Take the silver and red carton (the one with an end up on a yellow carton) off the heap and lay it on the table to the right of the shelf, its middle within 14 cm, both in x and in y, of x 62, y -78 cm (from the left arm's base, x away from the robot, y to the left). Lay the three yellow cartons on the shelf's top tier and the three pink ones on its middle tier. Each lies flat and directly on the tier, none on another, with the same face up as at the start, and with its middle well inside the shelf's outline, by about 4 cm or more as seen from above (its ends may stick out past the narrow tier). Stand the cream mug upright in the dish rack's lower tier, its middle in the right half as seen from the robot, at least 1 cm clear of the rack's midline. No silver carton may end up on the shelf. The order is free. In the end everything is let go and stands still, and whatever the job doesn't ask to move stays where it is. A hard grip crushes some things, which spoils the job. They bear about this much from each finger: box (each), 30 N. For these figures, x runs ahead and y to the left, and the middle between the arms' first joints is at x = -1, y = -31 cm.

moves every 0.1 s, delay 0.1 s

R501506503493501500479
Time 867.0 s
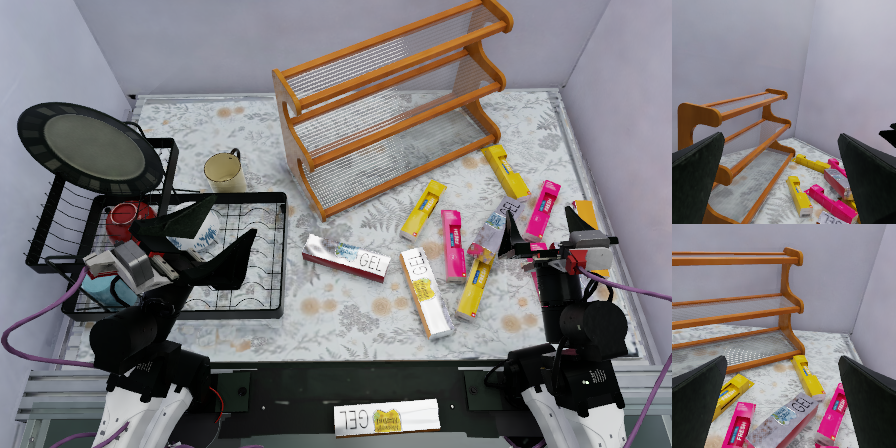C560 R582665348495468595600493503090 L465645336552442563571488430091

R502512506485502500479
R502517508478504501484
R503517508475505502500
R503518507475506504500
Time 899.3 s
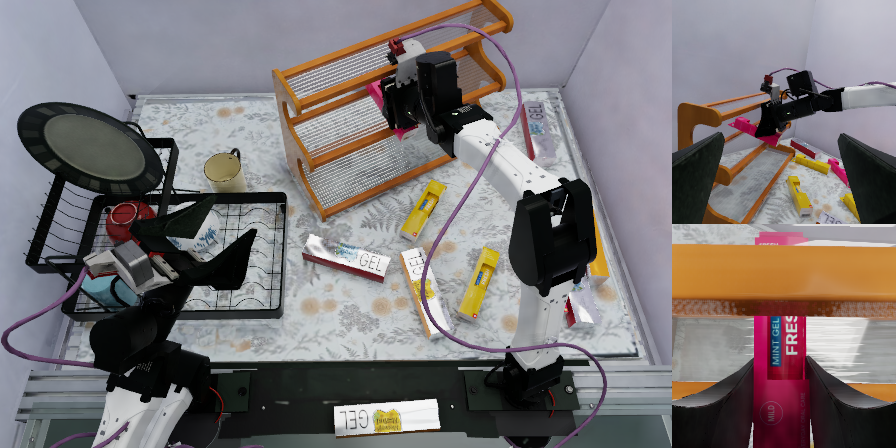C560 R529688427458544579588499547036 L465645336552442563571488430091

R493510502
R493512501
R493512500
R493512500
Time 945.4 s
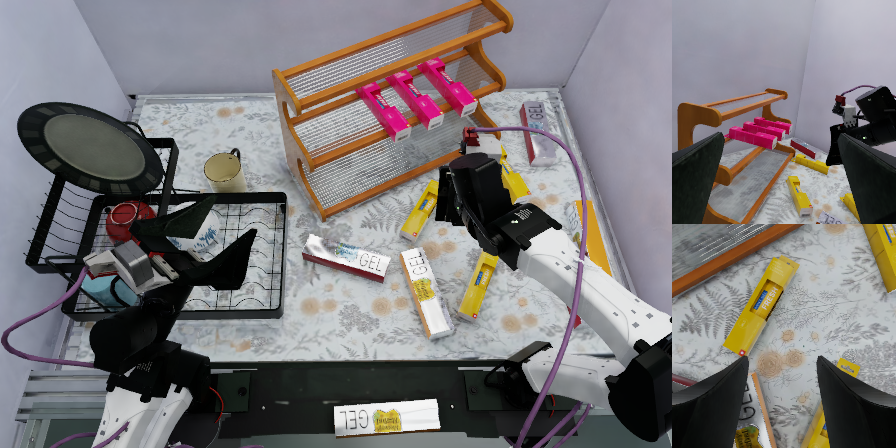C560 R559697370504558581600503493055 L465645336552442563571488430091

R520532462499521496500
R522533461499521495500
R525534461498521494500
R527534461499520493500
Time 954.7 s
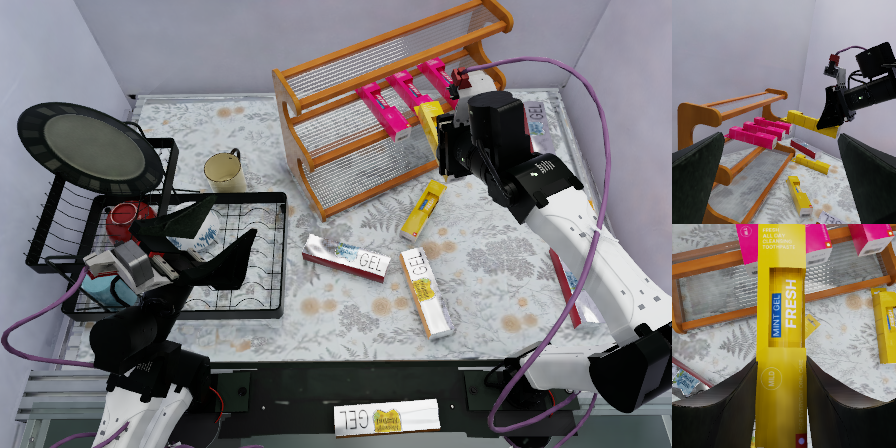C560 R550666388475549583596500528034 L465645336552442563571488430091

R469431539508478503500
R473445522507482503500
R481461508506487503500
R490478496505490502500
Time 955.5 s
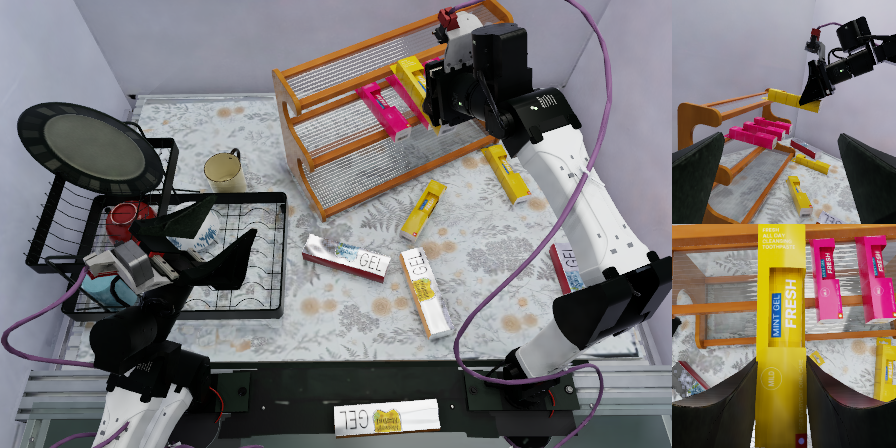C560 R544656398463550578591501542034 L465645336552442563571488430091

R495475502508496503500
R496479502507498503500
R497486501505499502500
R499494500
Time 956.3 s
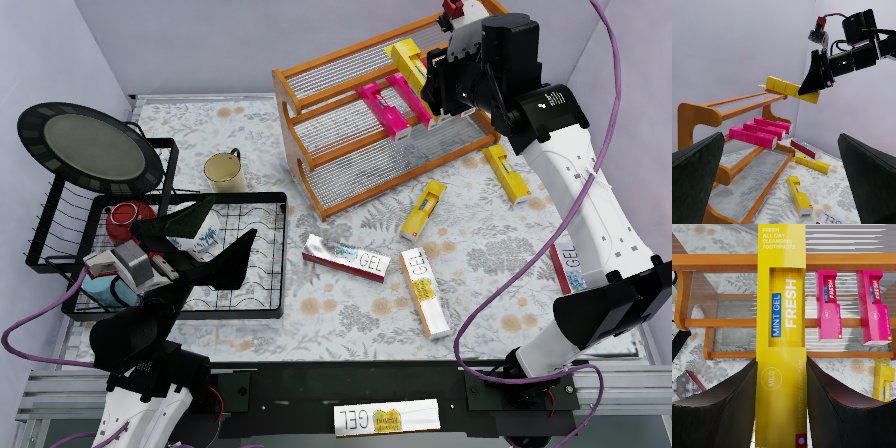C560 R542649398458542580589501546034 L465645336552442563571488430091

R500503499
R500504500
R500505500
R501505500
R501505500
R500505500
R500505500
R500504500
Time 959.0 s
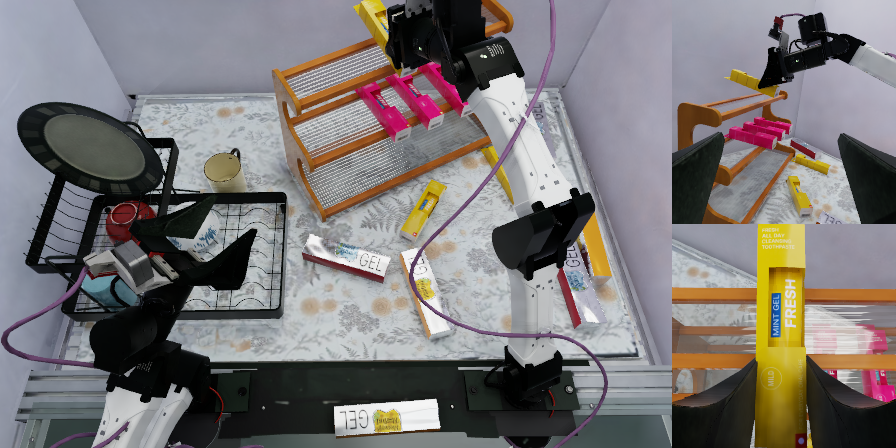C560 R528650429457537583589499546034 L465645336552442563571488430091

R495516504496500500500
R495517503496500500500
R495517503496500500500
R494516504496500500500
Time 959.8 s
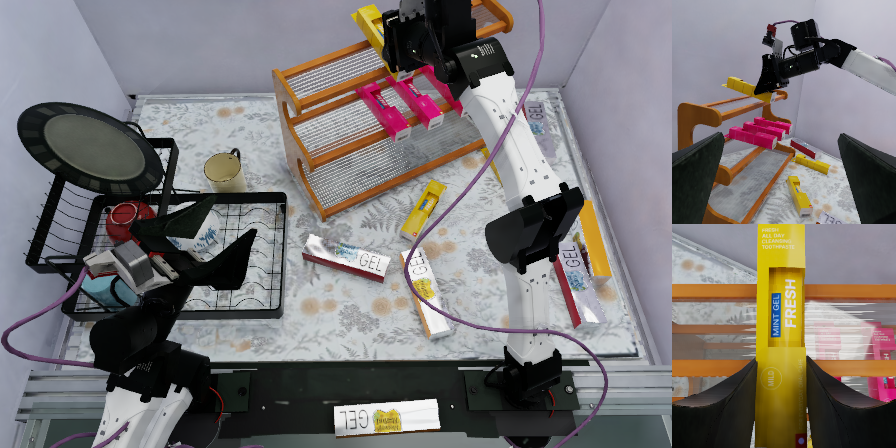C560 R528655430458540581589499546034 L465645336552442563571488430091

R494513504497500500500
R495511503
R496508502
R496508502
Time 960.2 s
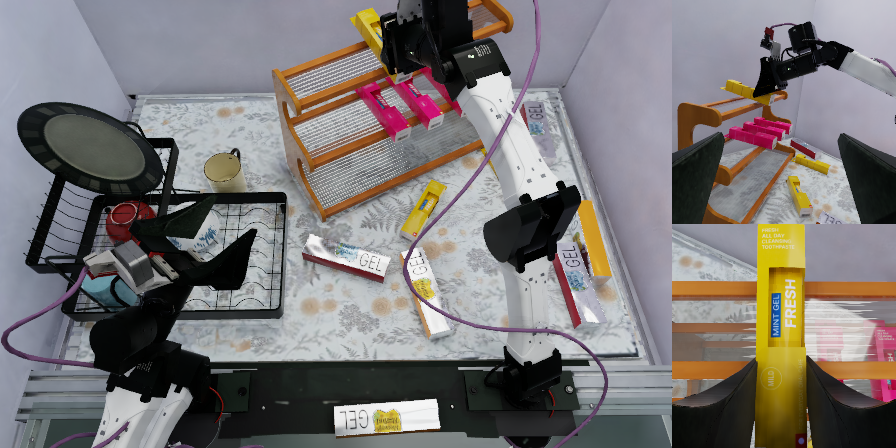C560 R527657431458541581589500546034 L465645336552442563571488430091

R496508502
R496507502
R497507502
R498504501
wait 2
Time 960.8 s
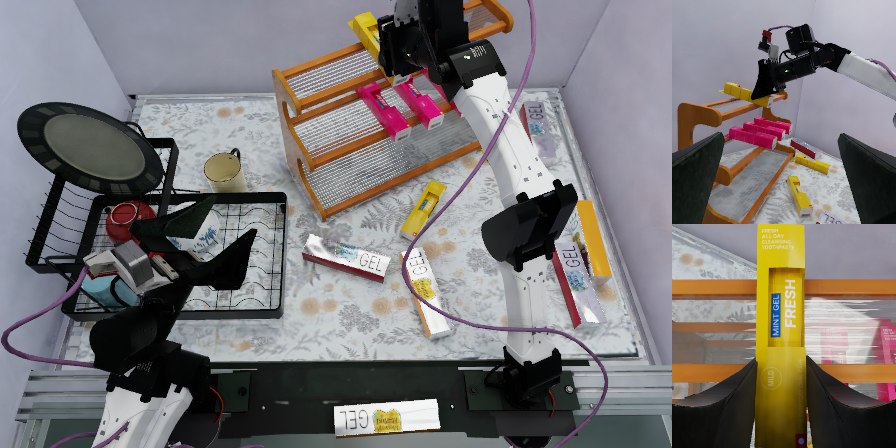C560 R526659431458542580589500546034 L465645336552442563571488430091

hold
R500500500500500500522
R501499499500500500522
R501499499500500500519
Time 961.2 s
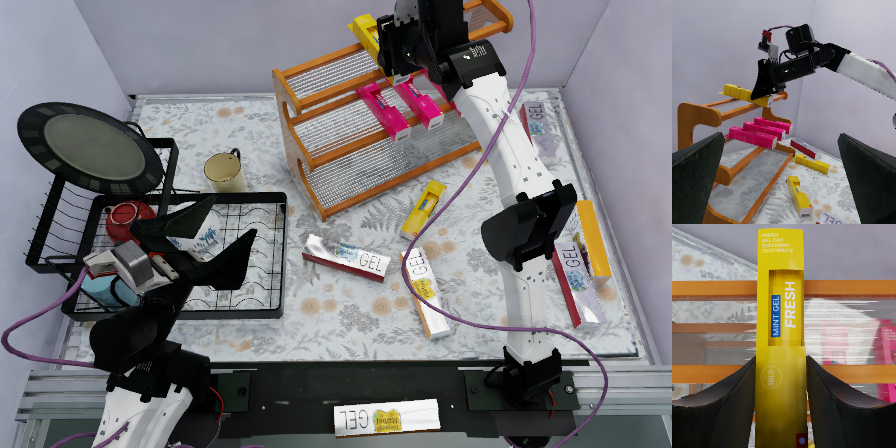C560 R526659431458542580589501546054 L465645336552442563571488430091

hold
R507488486
R514476474
R519473461499503499500
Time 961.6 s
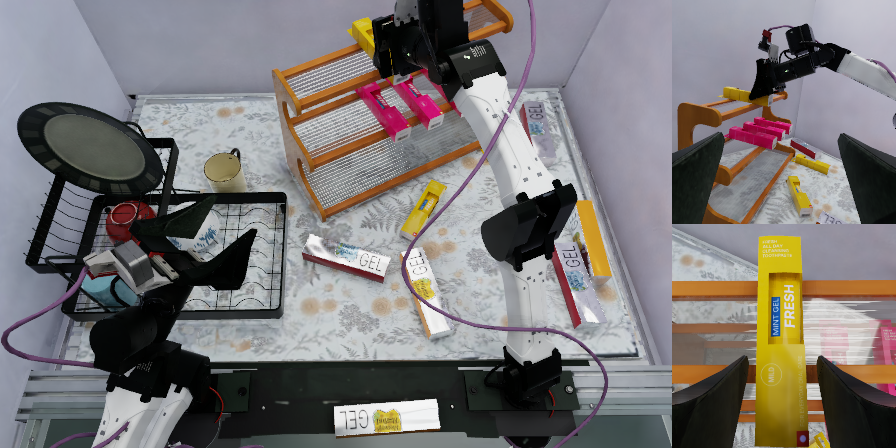C560 R526659431458543580589501546056 L465645336552442563571488430091

R524469450499505499500
R525471447499507499500
R521490451498513499500
R516513457496519498500
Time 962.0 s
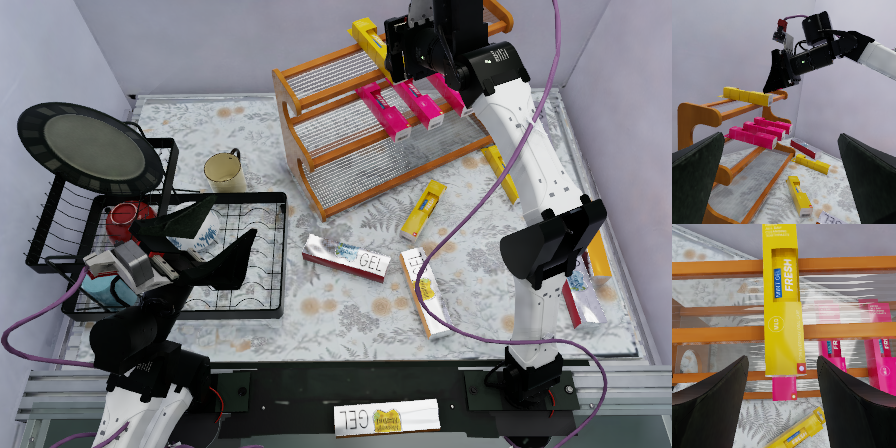C560 R532649417462542583591500542056 L465645336552442563571488430091

R511525472495518498500
R510532482496519499500
R513533489498521500500
R516536487499522500500
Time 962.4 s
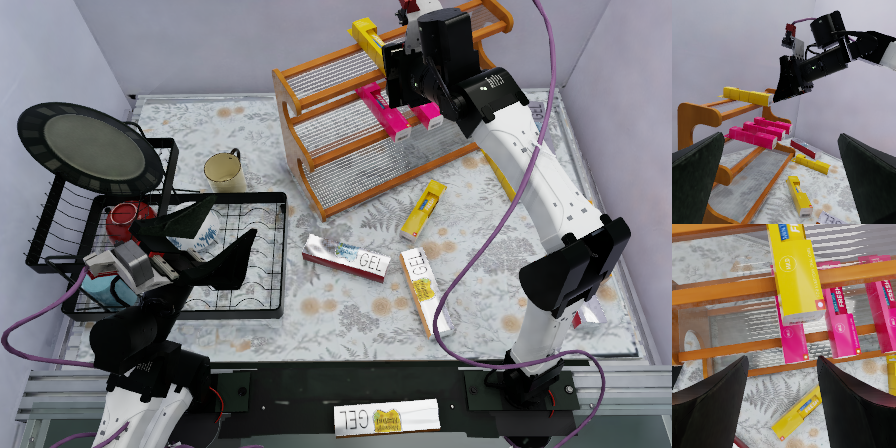C560 R532658408474549583595500530056 L465645336552442563571488430091

R517533485500523500500
R514529485502523501500
R516529486502523501500
R518533486502523501500
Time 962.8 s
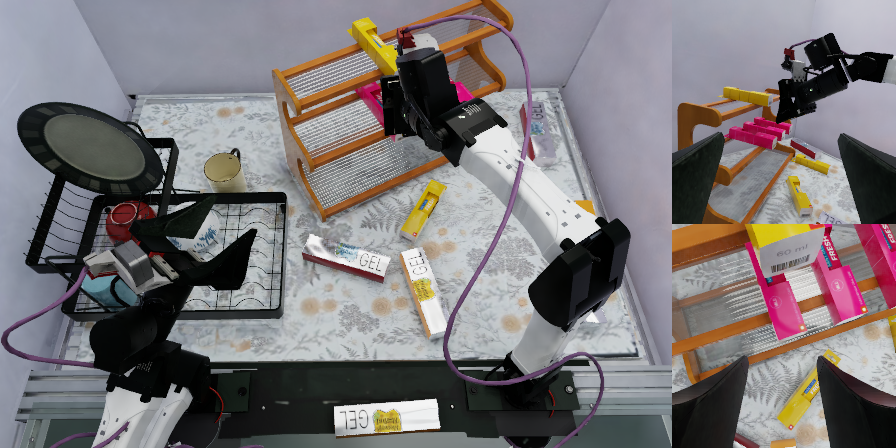C560 R534673403492553584599498510056 L465645336552442563571488430091

R519536486502523501500
R519538484502523501500
R517526488502519501500
R517525487503518501500
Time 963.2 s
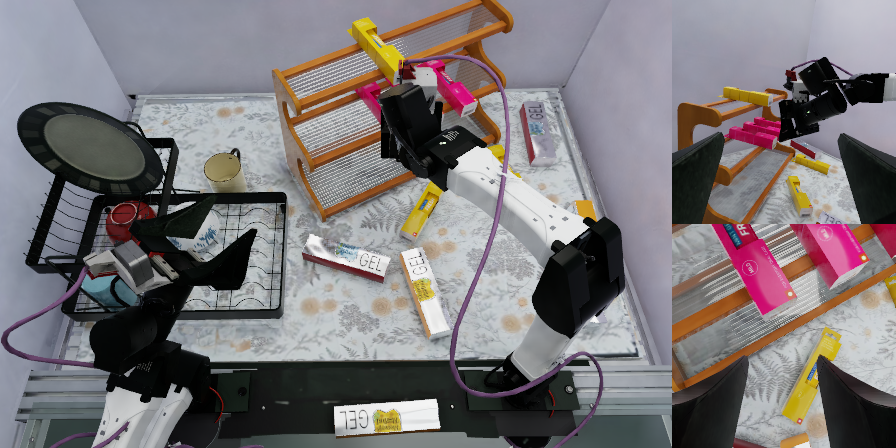C560 R536685399506555583600497495056 L465645336552442563571488430091

R518527487503519501500
R520538483501520500500
R518533485500517500500
R519534485501517500500
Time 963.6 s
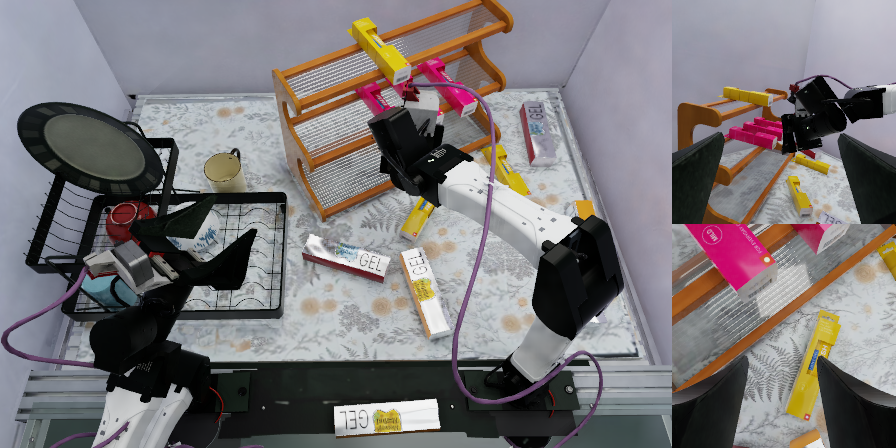C560 R539695395518555582598499479056 L465645336552442563571488430091

R520538485501517499500
R521547482499518498500
R519542484498515497500
R518538487499514497500
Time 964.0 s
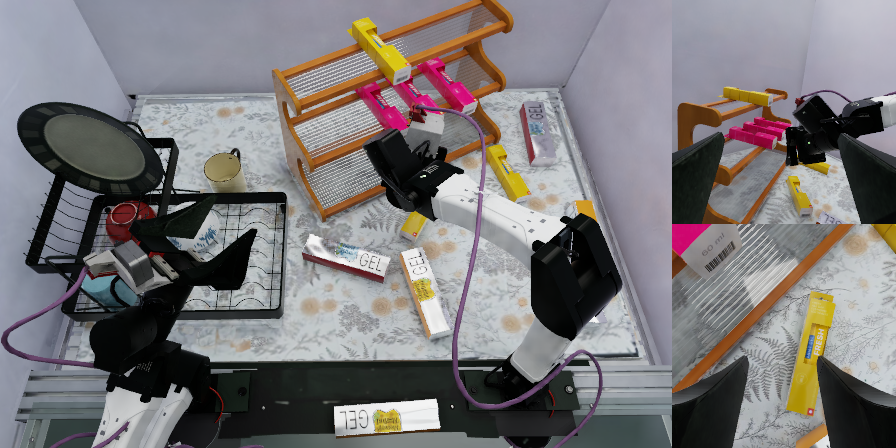C560 R541704392527555579594502466056 L465645336552442563571488430091

R519535487499513496500
R519533486499512496500
R518531487498511495500
R518527488498509495500
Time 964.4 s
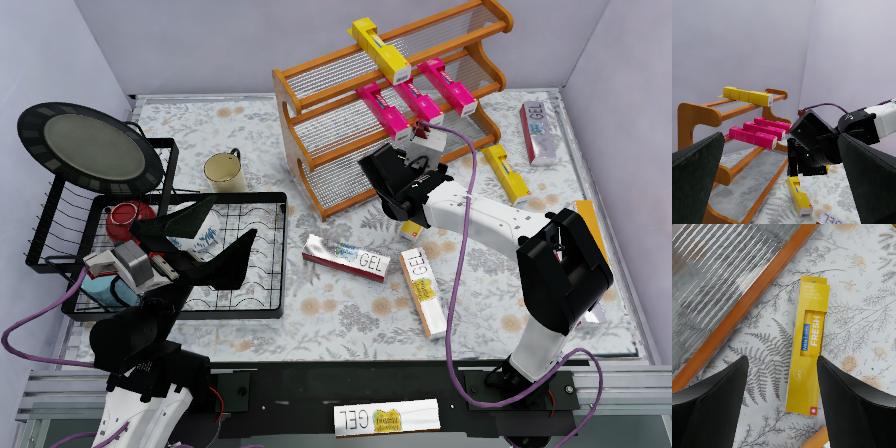C560 R542711390533556576591504458056 L465645336552442563571488430091

R518524488498508494500
R518523487497507494500
R517521488497506493500
R517522488497506493500
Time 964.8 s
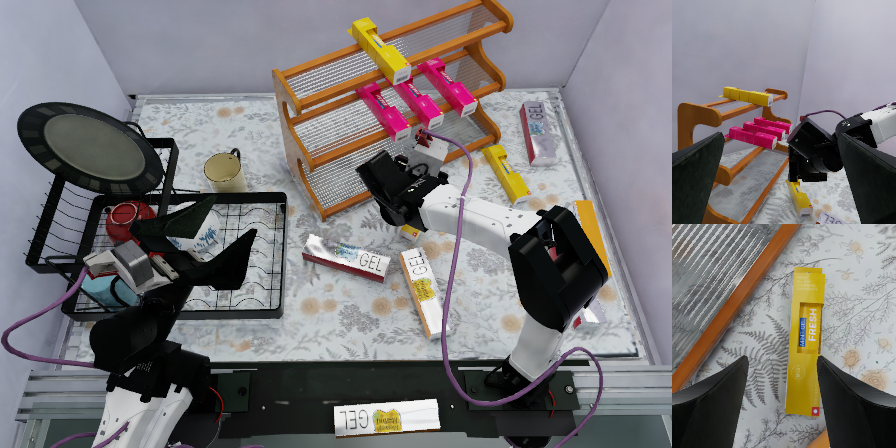C560 R543714389536556575588506453056 L465645336552442563571488430091

R518522487497506492500
R518521487497505492500
R517517488497504492500
R517514489497503492500
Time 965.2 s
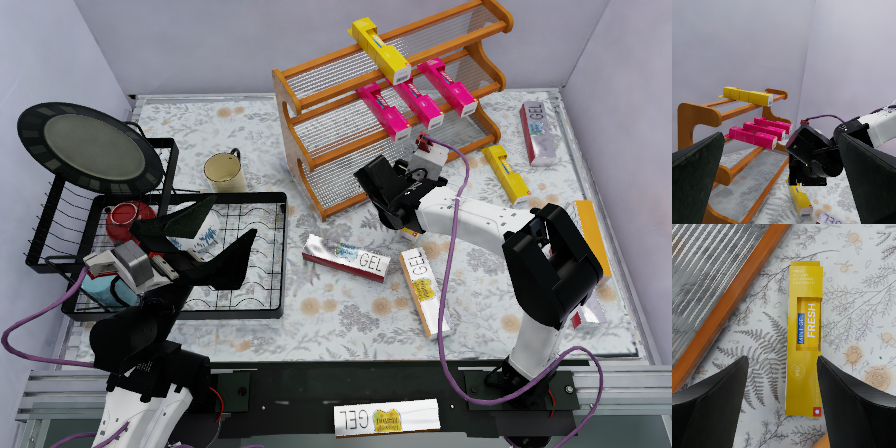C560 R543717388538556574587506451056 L465645336552442563571488430091

R517512490497503492500
R516512490497503492500
R516512490497502492500
R515510491497502492500
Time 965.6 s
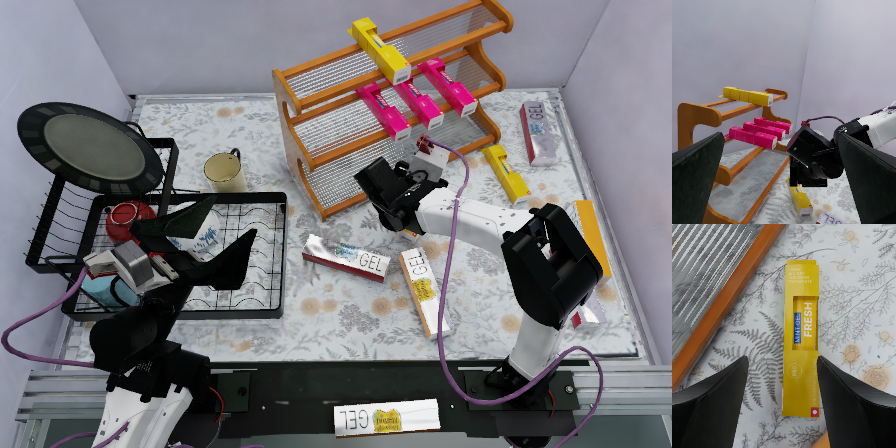C560 R545718387540555573586504450056 L465645336552442563571488430091

R511507493497501494500
R506503496498501496500
R503501498
R502500498
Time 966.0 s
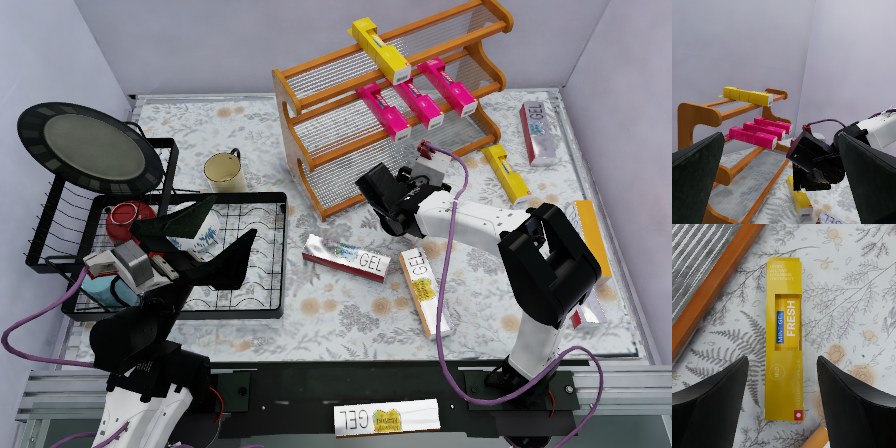C560 R547720386543555572586500449056 L465645336552442563571488430091

hold
hold
R498499501
R498498501
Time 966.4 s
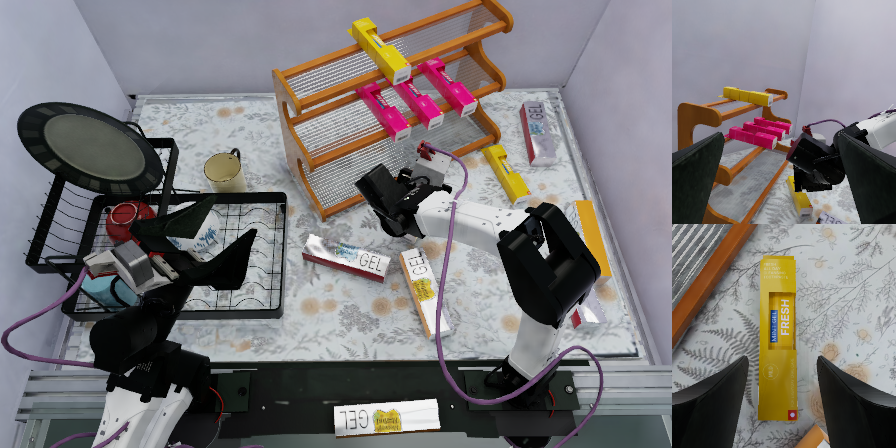C560 R548720385544555571586497449056 L465645336552442563571488430091

R498498502
R498498502
R498498502
R498498501
R498498501
R498498502
R498498501
R498498502
R498498501
R498499501
R499499501
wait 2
R498502501
R498505501
R497508501
R497510501
R497512501
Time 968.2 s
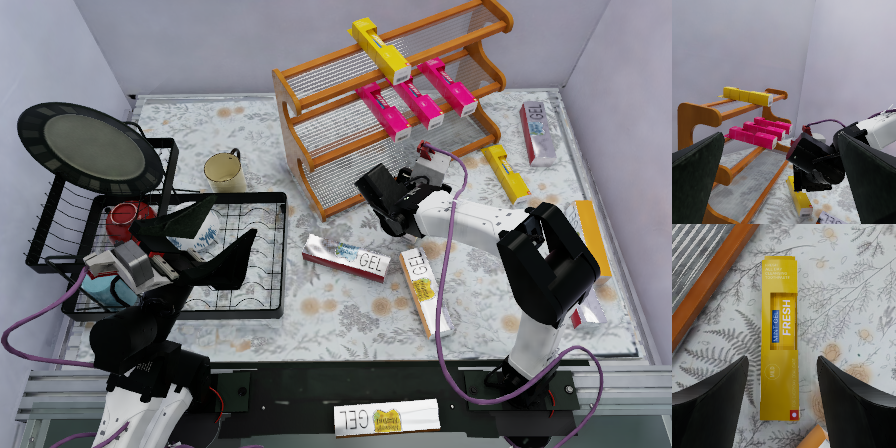C560 R547721386544555571586498449056 L465645336552442563571488430091

R498513501
R499515500
R500516499
R501518498
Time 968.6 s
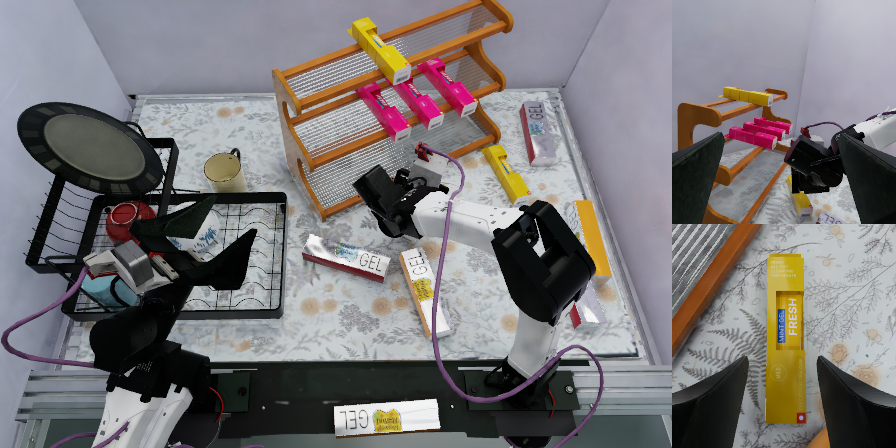C560 R546722387543555572586500449056 L465645336552442563571488430091

R502518497
R503520496
R503520495
R503521495
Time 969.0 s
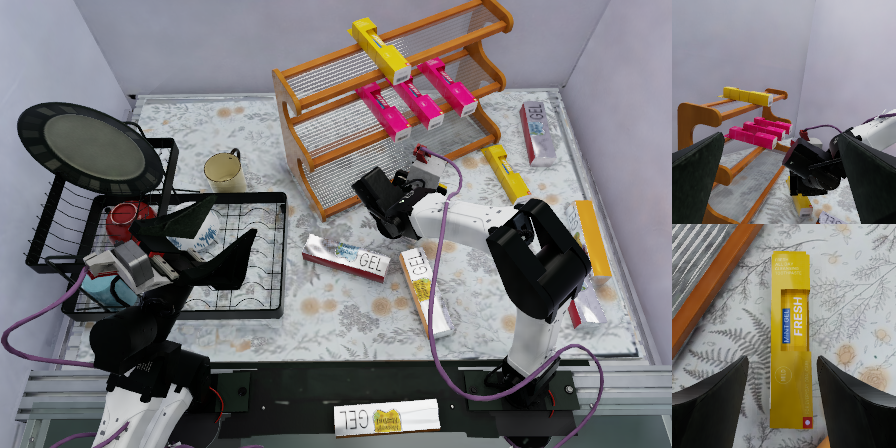C560 R546724387543555572586500449056 L465645336552442563571488430091

R504521495
R504521495
R504519495
R504518495
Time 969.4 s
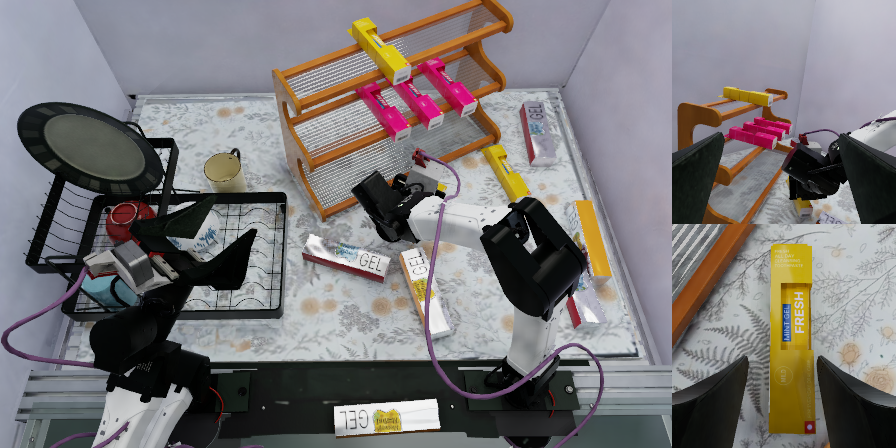C560 R546727387543555572586500449056 L465645336552442563571488430091

R504518495
R504520495
R505521495
R504518495
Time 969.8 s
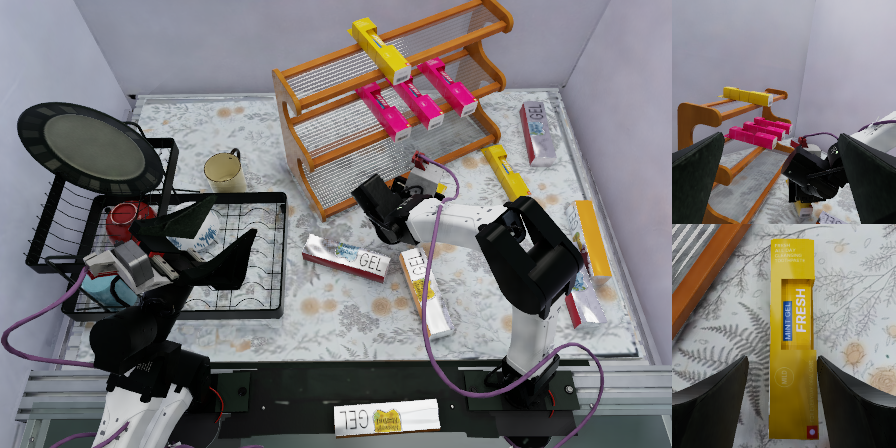C560 R546730387543555572586500449056 L465645336552442563571488430091

R505515495
R504511495
R505511495
R505511494
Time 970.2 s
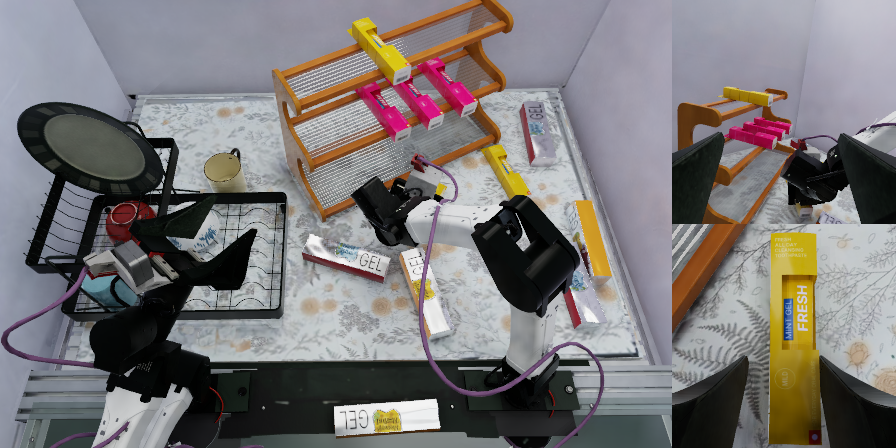C560 R546731387543555572586500449056 L465645336552442563571488430091

R505511494
R505509495
R502506497
R500502499
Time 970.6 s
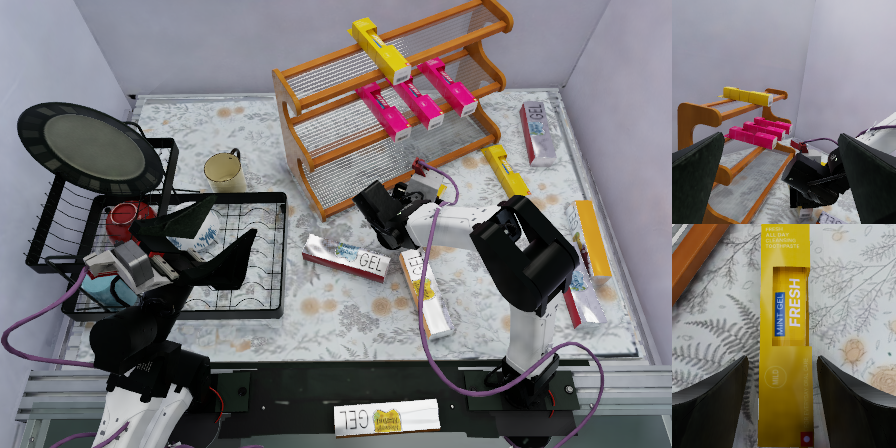C560 R547733386544555571586498449056 L465645336552442563571488430091

hold
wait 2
R500500500500500500494
R500499500500500500494
R500499500500500500487
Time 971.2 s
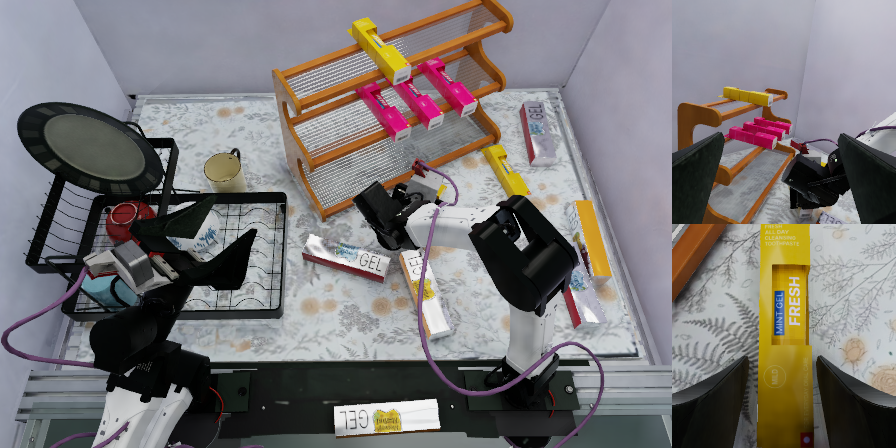C560 R547734386544555571586499449051 L465645336552442563571488430091

R500499500500500500487
R501499500500500500487
R500499500500500500487
R498486503501500502487
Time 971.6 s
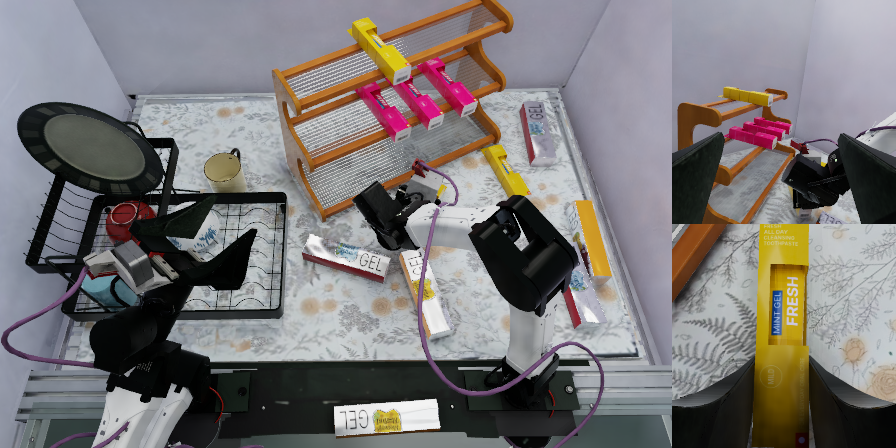C560 R547734386544555571586499449036 L465645336552442563571488430091

R495473506503500503487
R496454505503499503487
R496436505503499503487
R496417497505496503487
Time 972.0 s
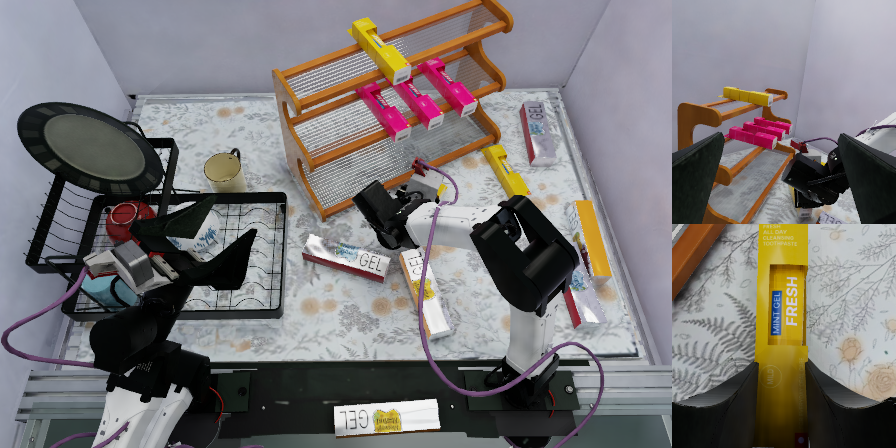C560 R547730386544556571586498449031 L465645336552442563571488430091

R496430497505496503494
R500431485503492501494
R500434476502487498494
R500428467502483496504
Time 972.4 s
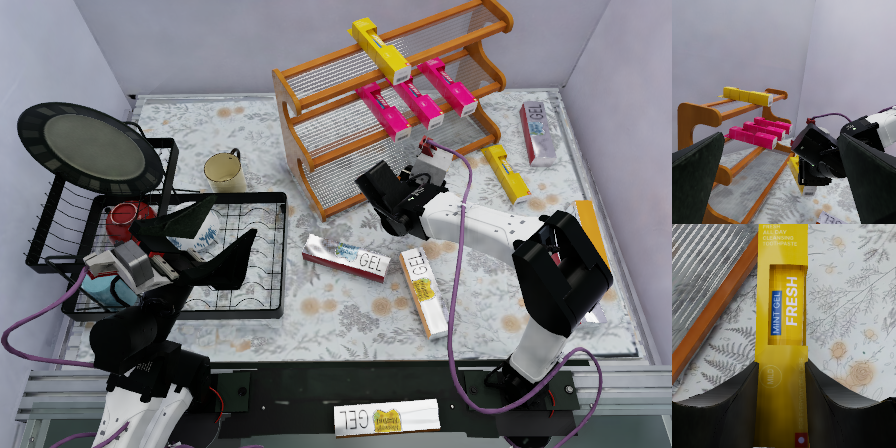C560 R546711383539554575588503453031 L465645336552442563571488430091

R493417466504478497500
R490415467505476497500
R482422477504474496500
R474427486504472495500
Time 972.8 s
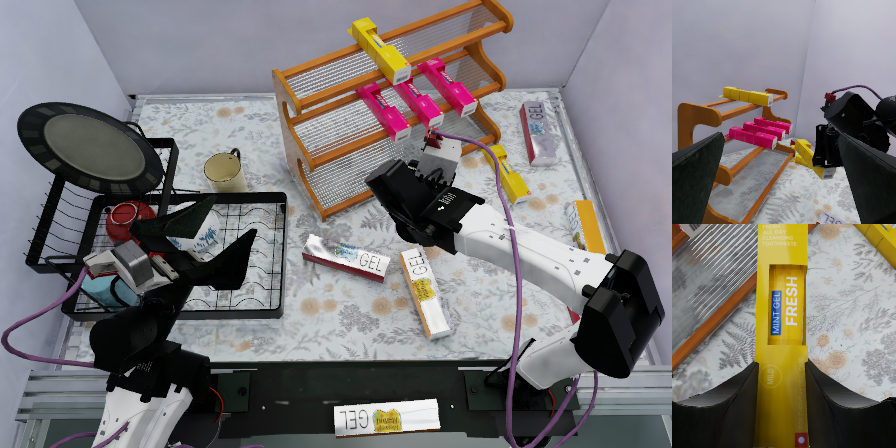C560 R542688373522549585596505472031 L465645336552442563571488430091

R467434497504471496500
R464438503505470496500
R462441508506470497500
R457441511507469499500
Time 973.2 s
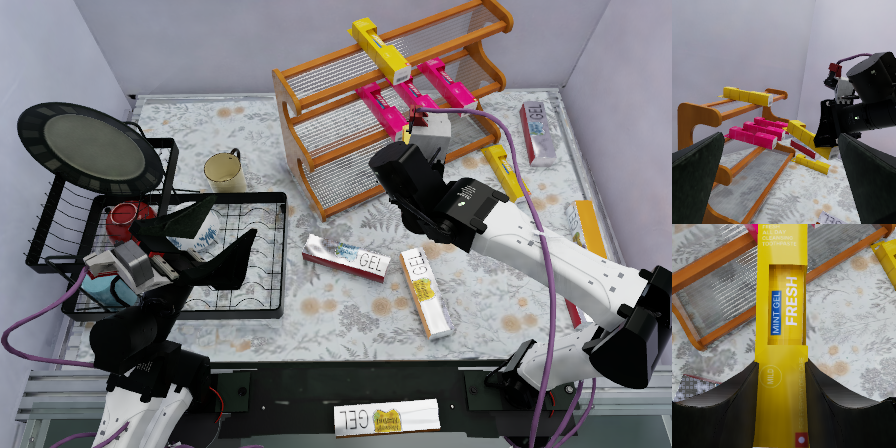C560 R533673373502547588600502497031 L465645336552442563571488430091

R448441510508468501500
R440440508508467502500
R443442508508467503500
R450442510509467503500
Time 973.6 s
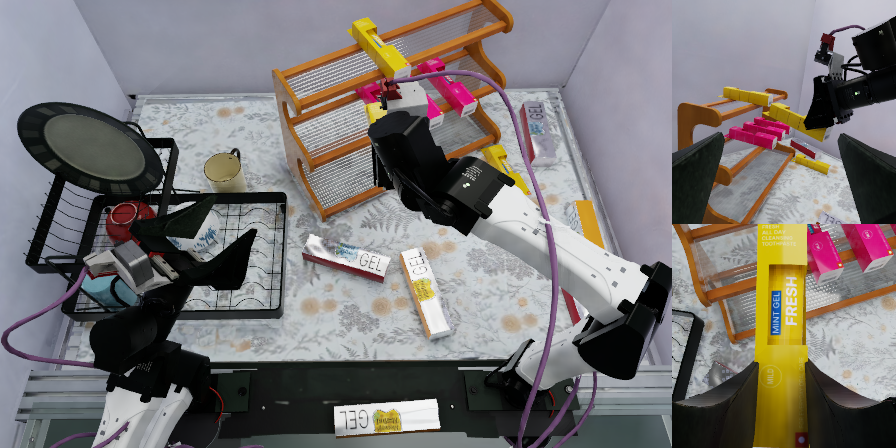C560 R520661376479544587597501523031 L465645336552442563571488430091

R479459516507474502500
R504474521506481502500
R522485526504488501500
R521486523505490502500
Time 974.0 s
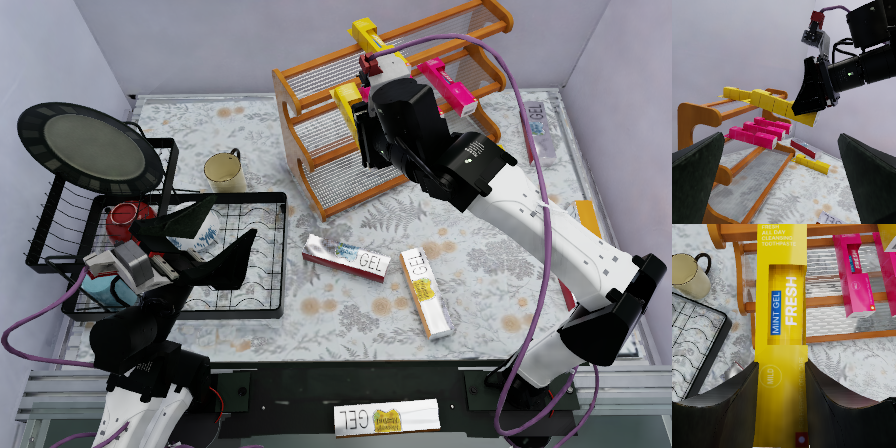C560 R518657382466545582592500539031 L465645336552442563571488430091

R514480515505490503500
R508475510506490504500
R506470509506492504500
R506468509507493504500
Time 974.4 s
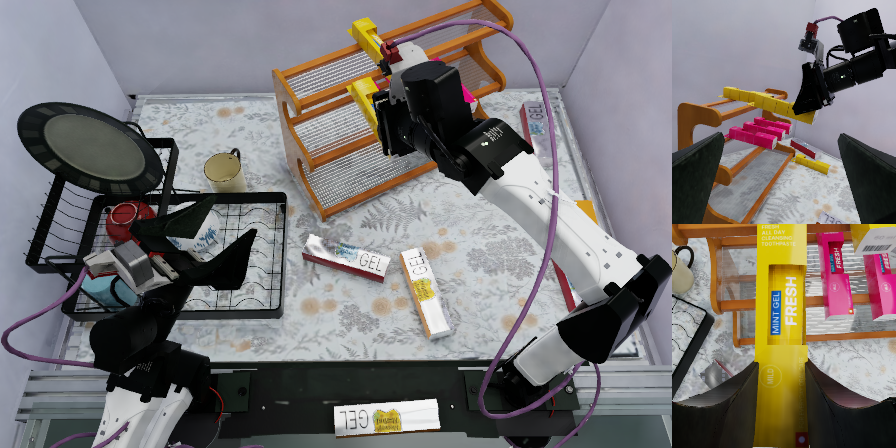C560 R524659386463548580591500542031 L465645336552442563571488430091

R504467508507494504500
R503469508507495504500
R502472508506495503500
R503474508506496503500
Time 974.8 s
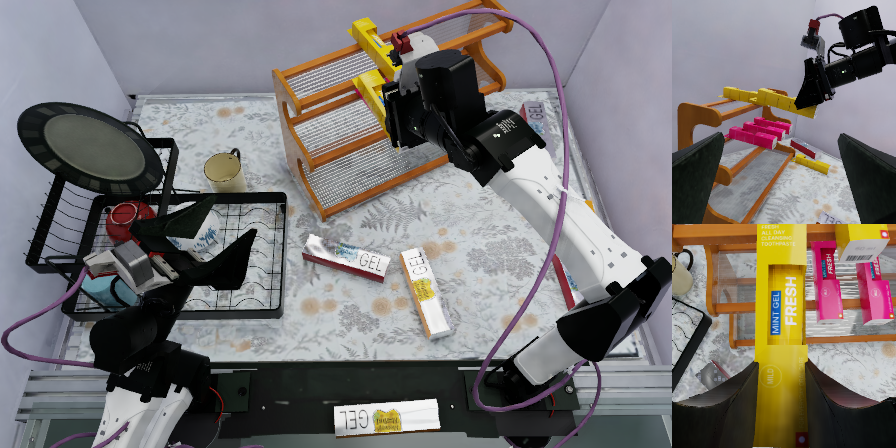C560 R527656388462548579590500543031 L465645336552442563571488430091

R503474509506496503500
R502474507506496503500
R500474506507496504500
R498474504507496504500
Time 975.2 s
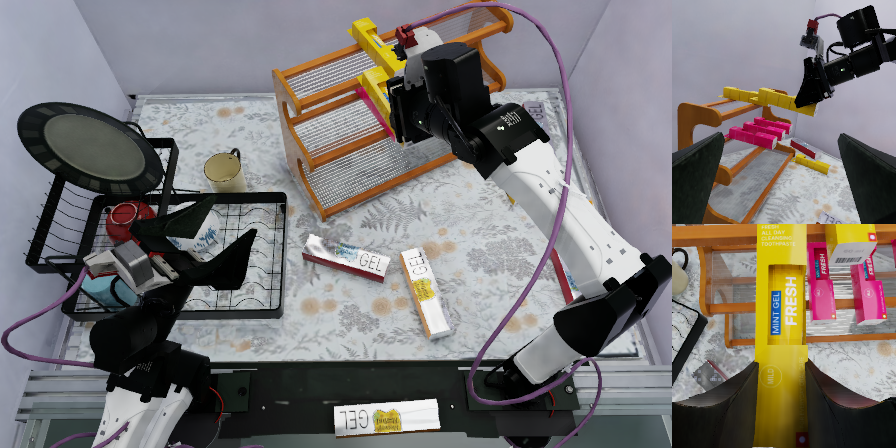C560 R529655390463549579590500543031 L465645336552442563571488430091

R497475503507496504500
R497475503507496504500
R498475503507496504500
R498477503507497503500
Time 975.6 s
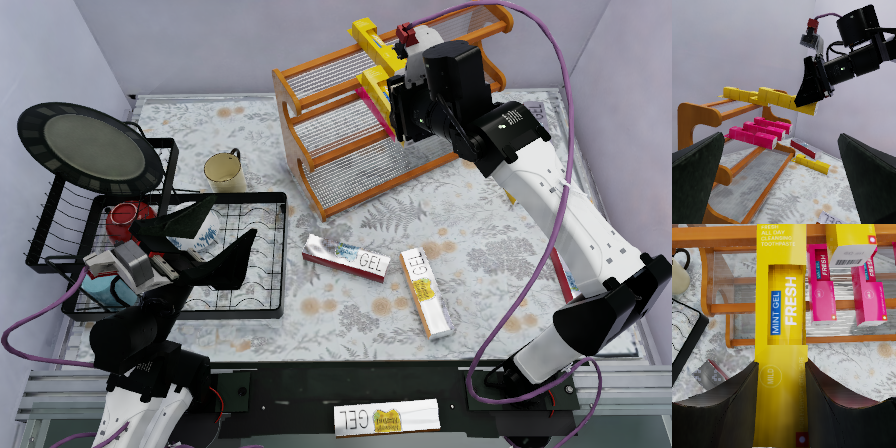C560 R528654390461547579590500544031 L465645336552442563571488430091

R498482503506498503500
R497488502505498502500
R498491502503499502500
R499493501
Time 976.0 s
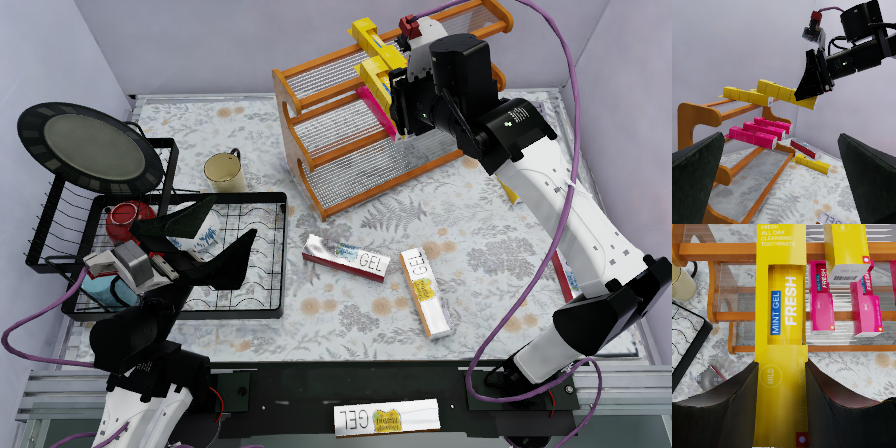C560 R528651390458544580589500546031 L465645336552442563571488430091

R500495500
R501497500
hold
hold
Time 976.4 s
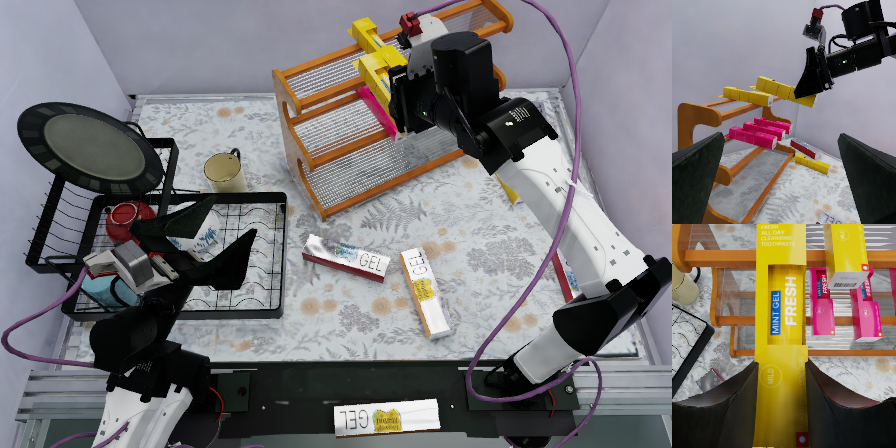C560 R527650391458543580588500547031 L465645336552442563571488430091

hold
R494499512
R486500526
R479501538501500500500
R481513533
R480520533497500498500
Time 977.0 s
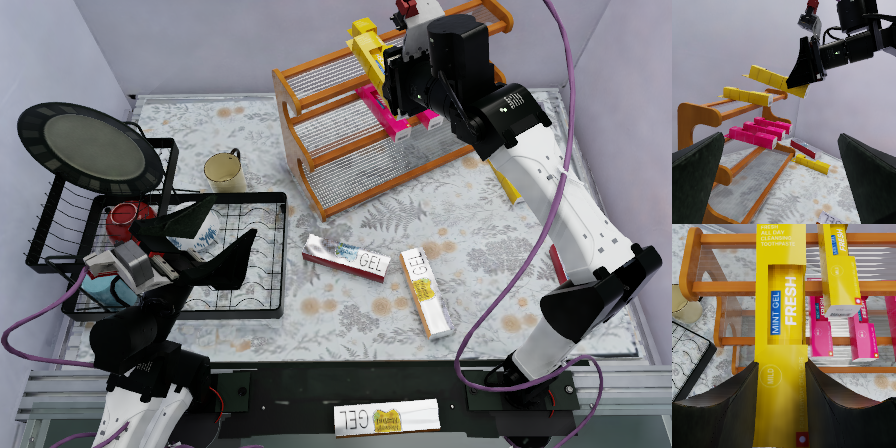C560 R523645399457538582589501546031 L465645336552442563571488430091

R478514532
R474503537501500500500
R479506529
R480520526497500498500
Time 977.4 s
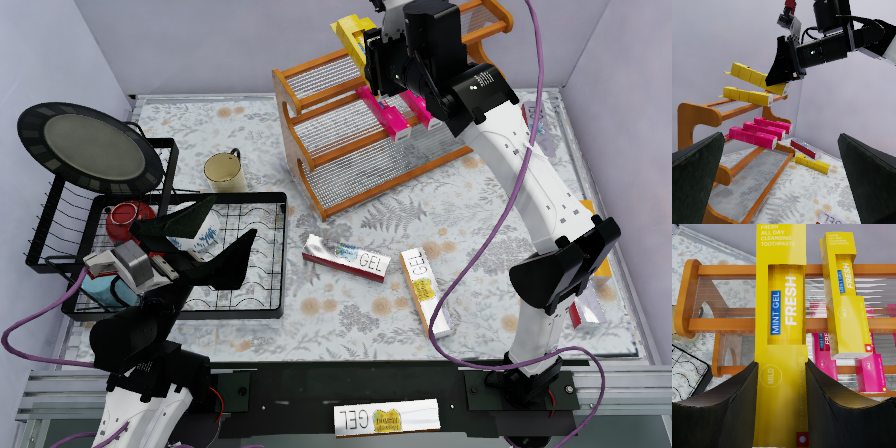C560 R516644410456535583589501546032 L465645336552442563571488430091

R480525525496500497500
R479525526497500498500
R480527523496500497500
R487527514495500496500
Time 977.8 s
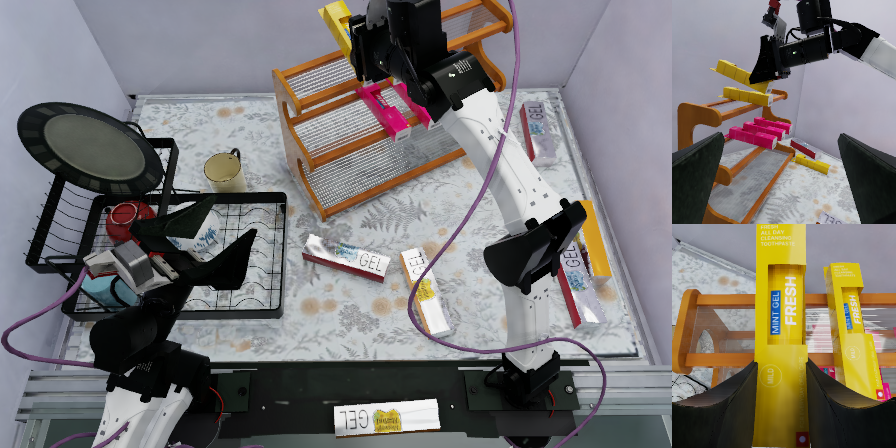C560 R511647418456533583589501546032 L465645336552442563571488430091

R491526508494500496500
R495527503494500496500
R496528501493500496500
R495529501493500496500
